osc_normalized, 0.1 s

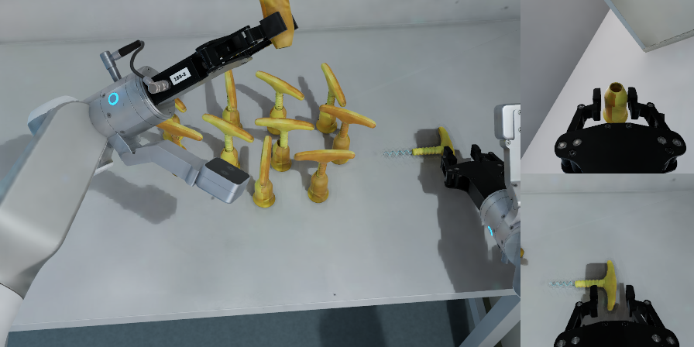R 678 -302 55, 88 9 -47, 10 -99 0, 33. L 586 -19 410, 13 -83 54, 68 -32 -66, 29. Camera 149 1 870, 52 -1 -85, -1 -100 1

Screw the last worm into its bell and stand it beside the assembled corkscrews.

[0.000, 0.000, 0.000, 0.000, 0.000, 0.000, 0.10, 0.001, -0.002, -0.006, -0.001, 0.005, -0.003, 1.00]
